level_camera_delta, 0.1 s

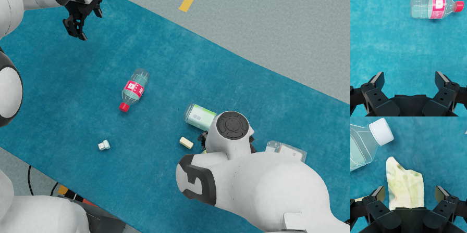R 123 990 214, 0 100 0, 64 0 -76, 85. L -256 850 592, 13 99 -7, -44 0 -90, 85. Camera 1023, 0 94 33, 100 0 0

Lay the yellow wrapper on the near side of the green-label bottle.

R501516509500500500500 L500500500500500500501
